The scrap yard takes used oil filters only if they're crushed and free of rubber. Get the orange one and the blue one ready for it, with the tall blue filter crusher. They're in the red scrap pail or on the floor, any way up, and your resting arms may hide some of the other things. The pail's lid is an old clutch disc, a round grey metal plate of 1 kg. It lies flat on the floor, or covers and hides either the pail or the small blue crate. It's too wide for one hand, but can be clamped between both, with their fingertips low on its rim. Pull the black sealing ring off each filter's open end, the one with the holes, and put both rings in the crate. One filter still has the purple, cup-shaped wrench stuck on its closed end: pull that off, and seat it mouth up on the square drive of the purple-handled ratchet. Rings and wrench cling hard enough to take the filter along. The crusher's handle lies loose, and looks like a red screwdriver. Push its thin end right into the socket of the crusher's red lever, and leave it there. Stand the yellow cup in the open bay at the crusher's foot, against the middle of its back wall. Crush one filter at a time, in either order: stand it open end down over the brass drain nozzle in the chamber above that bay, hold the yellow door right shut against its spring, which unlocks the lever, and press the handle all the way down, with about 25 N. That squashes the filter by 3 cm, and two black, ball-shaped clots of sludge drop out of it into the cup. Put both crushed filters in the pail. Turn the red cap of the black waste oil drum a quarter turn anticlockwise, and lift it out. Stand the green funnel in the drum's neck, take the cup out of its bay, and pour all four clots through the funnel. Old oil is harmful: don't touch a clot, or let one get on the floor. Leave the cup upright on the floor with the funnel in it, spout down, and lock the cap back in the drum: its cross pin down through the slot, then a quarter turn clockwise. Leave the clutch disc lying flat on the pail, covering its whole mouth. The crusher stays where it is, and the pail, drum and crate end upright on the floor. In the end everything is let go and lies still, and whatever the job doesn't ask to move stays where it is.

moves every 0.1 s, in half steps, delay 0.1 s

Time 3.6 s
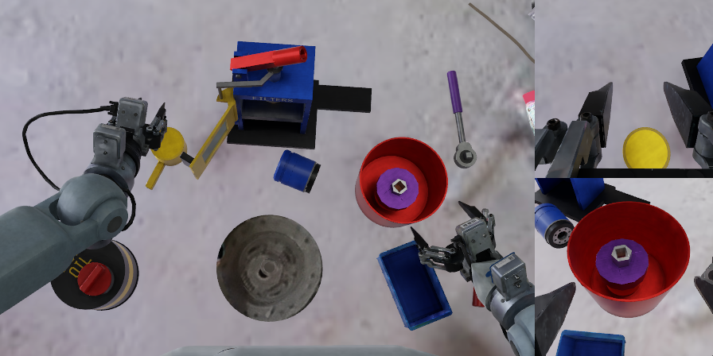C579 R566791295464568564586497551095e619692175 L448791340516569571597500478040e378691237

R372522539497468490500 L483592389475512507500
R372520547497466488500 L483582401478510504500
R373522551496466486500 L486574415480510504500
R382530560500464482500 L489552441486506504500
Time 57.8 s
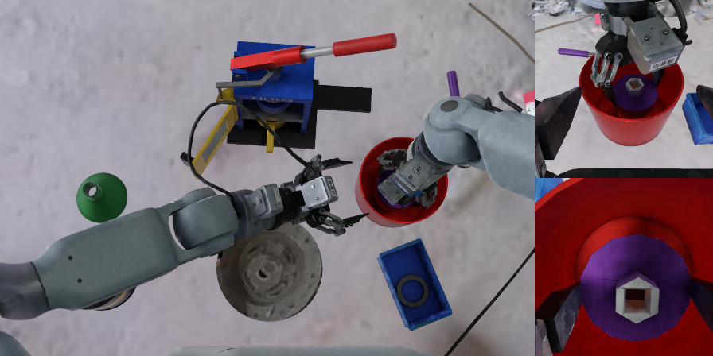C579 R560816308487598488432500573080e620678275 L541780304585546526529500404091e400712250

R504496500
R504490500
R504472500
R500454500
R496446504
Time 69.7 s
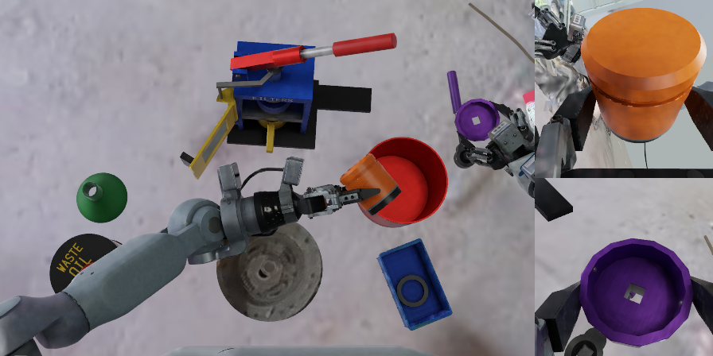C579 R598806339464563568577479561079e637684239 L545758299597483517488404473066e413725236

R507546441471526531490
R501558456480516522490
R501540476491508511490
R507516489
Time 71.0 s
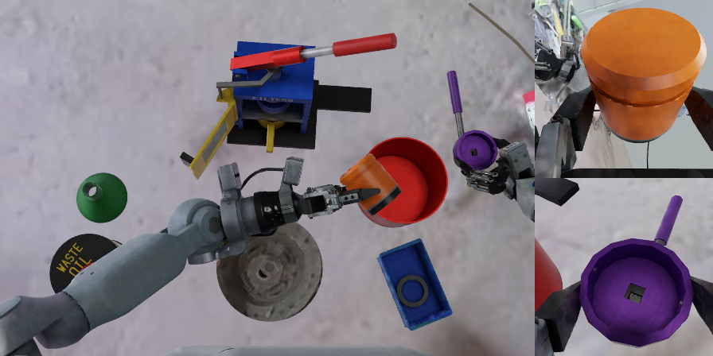C579 R599816330461567564586502550079e636688236 L545758299597483517488404473066e413725236

R498502504498494498490
R499508506
R501510506
R500514500
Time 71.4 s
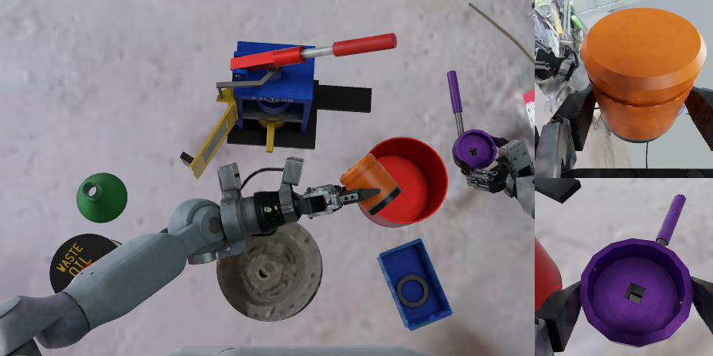C579 R598817331460568562585502552079e635688237 L545758299597483517488404473066e413725236

R502514500
R502516498
R500516498
R500516498
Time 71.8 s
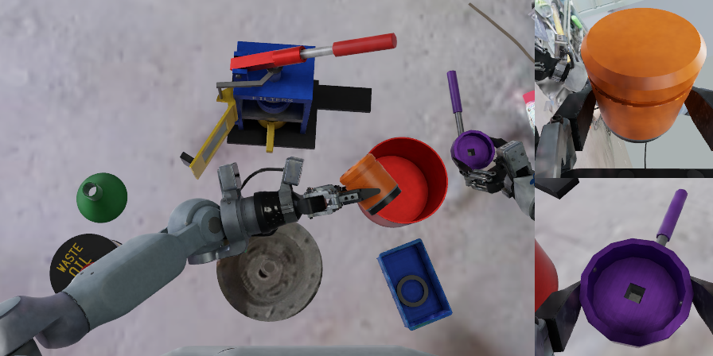C579 R598819331460567562585502552079e634690238 L545758299597483517488404473066e413725236

R500516498
R502510498
R502504498
hold
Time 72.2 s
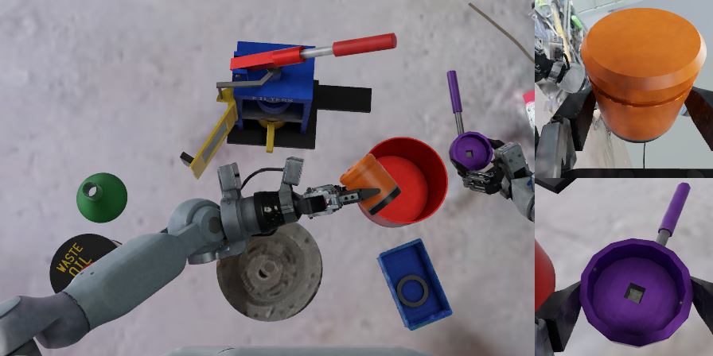C579 R598821331460568562585502553079e633692238 L545758299597483517488404473066e413725236

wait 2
R500504498 L500504504494498497490
R500506498 L501510506487494495490
R500504498500500500520 L505520511472486487490
R500504496500500500520 L506528517462480482490
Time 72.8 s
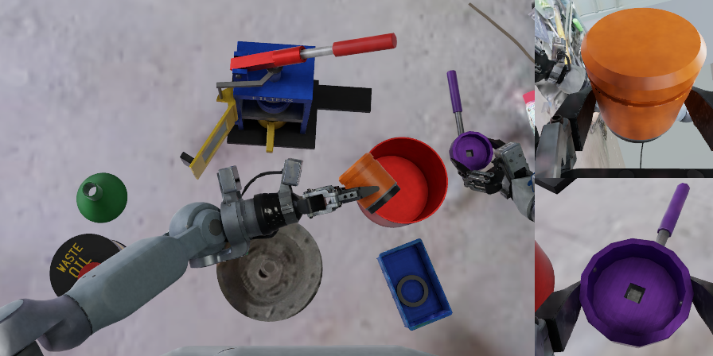C579 R598821331460567562585502553080e633692238 L545760301596481522486403480066e415726234

R500504496500500500517 L508538515457478479490
R500504498500500500506 L506542517455476479490
R503492494 L506536515460480480490
R507478487 L505530511466482484490
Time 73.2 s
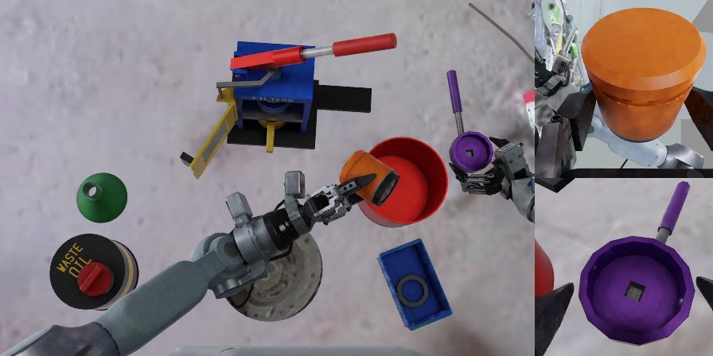C579 R599821330460567562585502553098e633691238 L546767305587477544472404506066e423731226

R513452474 L503520510477488489490
R514432464 L502512504485494494490
R477416454510484501487 L501504506494496497490
R436408449518470500487
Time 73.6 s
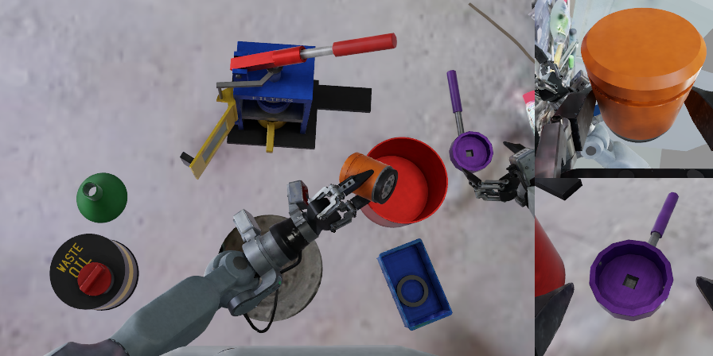C579 R601808324458566563583498556095e639680232 L547771306581479554465408518066e428733221

R409408442522464502491 L502496500
R403406445524464501500 Le493498511
R403410445524462501500 Le493498511
R401408445524462501500e511460473
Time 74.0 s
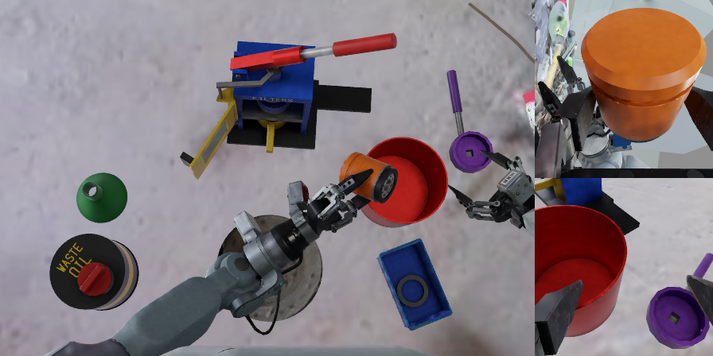C579 R582789313442555560564486576086e644669227 L547771306581479554464409518066e428733221

R407410446524462501500e509460473
R406406448524462501500
R417416457522468500500
R423422460520470502500
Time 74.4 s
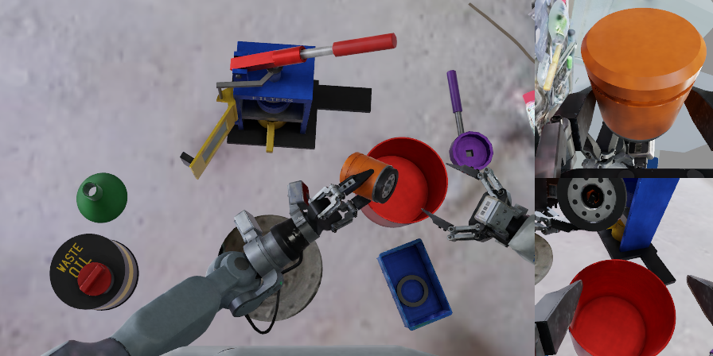C579 R564772302427547550541471586086e645661223 L547770306581479554464409518066e428733222

R447444474514480502500
R468464487510488501500
R485482496504494502500
R494490503 Le495498509
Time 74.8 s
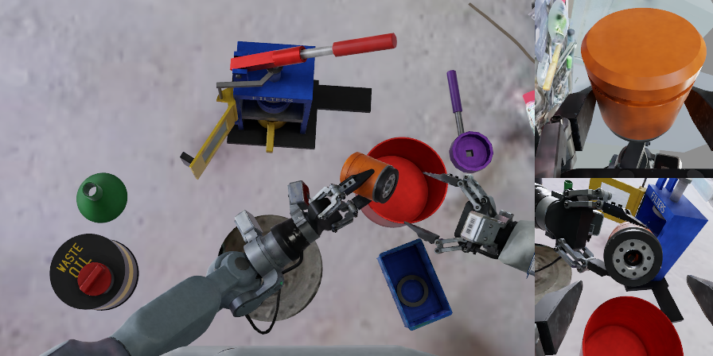C579 R557764297422542545532465588086e646658222 L547770306581479554464409518066e427733222

R498496504 Le495498509
R500496504
R500496504
R500496504
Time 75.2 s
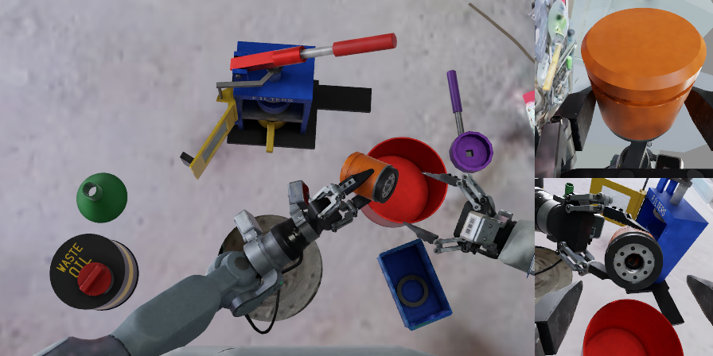C579 R556764297421542545532465588086e646658222 L547770306581479554464409518066e427732223

hold
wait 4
R481510510
R464520520
R454524523
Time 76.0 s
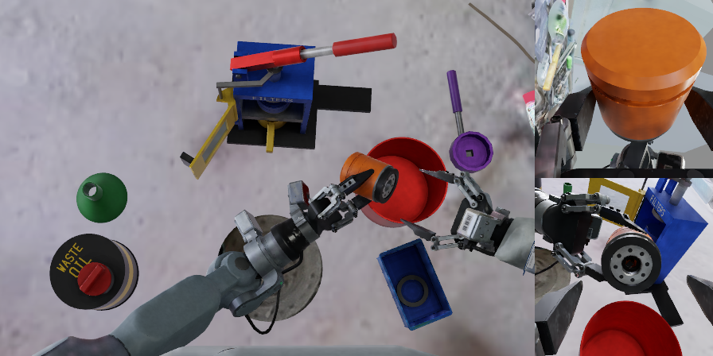C579 R554765299421542545532465588086e645659223 L547770306581479554464409518066e427732223

R461526525500498500500
R478516515500498500460
R497506506502500500460
R504504502500500498460
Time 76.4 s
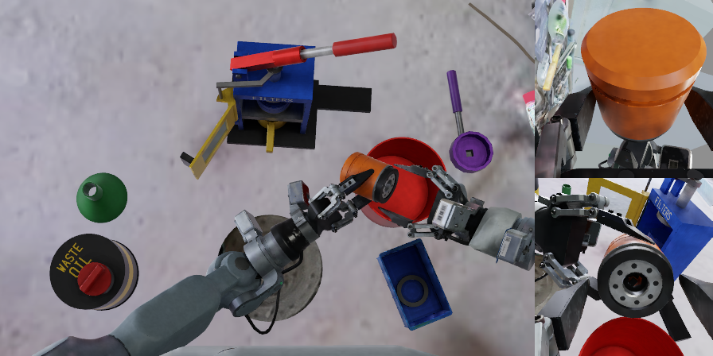C579 R548768303421542545531465588061e644667225 L547770306581479554464409518066e427732223

R502504500500500500460
R502504500500500500460
R502504500500500500460
R515496490
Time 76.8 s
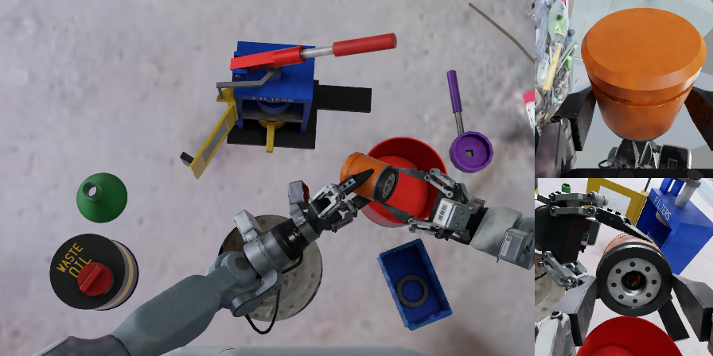C579 R548768303421541545531465588061e644666225 L547770306581479554464409518066e427732223

R528488483
R536484480
R532482478
R517490486
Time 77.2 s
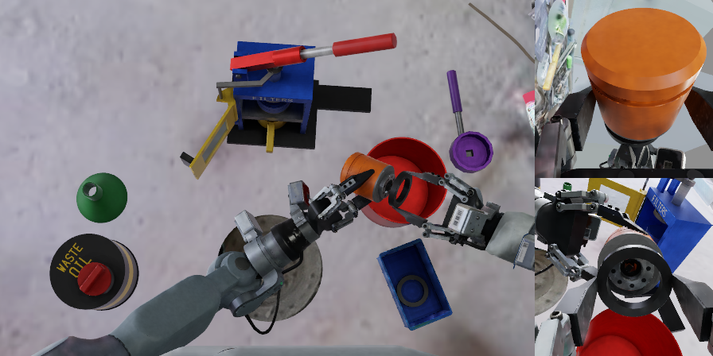C579 R554765300421542545531464588061e645662223 L547770306581479554464409518066e427732223

R503498494
R496498496
R496498496
R496498496
R498498498
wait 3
R501510492497498494490 L488500497505502507490
R504518485495494491490 L475498495512502515490
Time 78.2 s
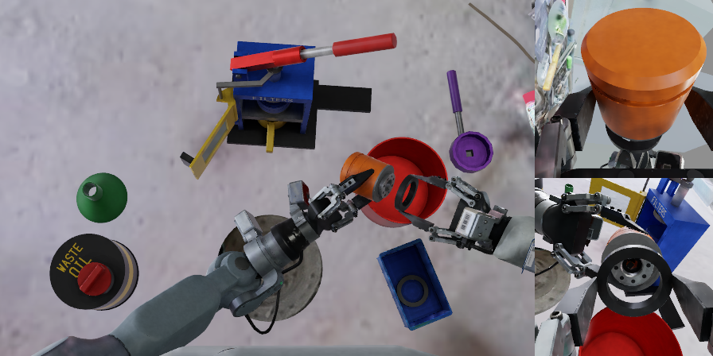C579 R555766298421543544530465589061e645660223 L546771306582480554466408517066e423731223

R509534473492488479490 L449494490525504529490
R516550466490482469490 L430490484535506540490
R518554462488480467490 L414488486539506546490
R518558460488480465490 L417482481539506546490
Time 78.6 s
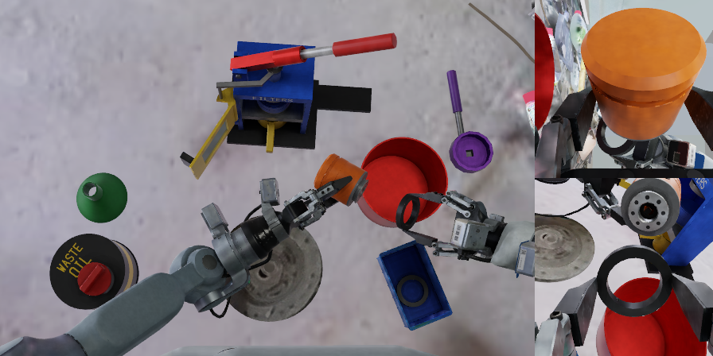C579 R558777290427562530513469594061e646659223 L532771304588493548494400495066e408723223

R517558458488478463490 L415480481539506546490
R515558458488478465490 L417480479542508548490
R514558460488478465490 L416480483542508548490
R513560458486478465490 L416480483541506546490
